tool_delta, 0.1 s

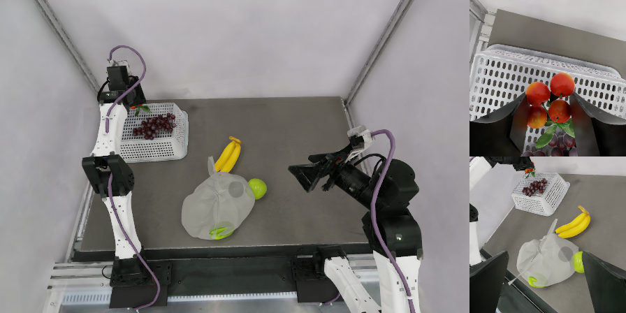R 177 560 300, -65 14 75, 72 43 55, 87. L -393 781 702, -20 62 76, 96 -4 28, 45. Camera 969, 1 87 49, 100 -1 0

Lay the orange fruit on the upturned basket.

R500500500500500500500 L506499497503503501455
